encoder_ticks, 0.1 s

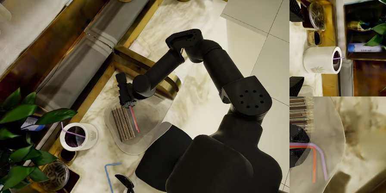R joints -70 -45 98 -110 -161 -21 -71, 392 -140 15, 1 0 -100, -67 -75 -1, 10. L joints 72 12 8 -149 10 -2 -1, 270 232 175, 96 -13 -26, -14 -99 0, 105. Camera 211 0 950, 14 -24 -96, -87 -50 0
1247,1533,3162,796,221,1809,1235,10,2863,2189,2134,357,2162,2020,2042,105

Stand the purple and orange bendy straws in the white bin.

1233,1523,3155,772,213,1803,1217,4,2863,2189,2134,357,2162,2020,2042,105
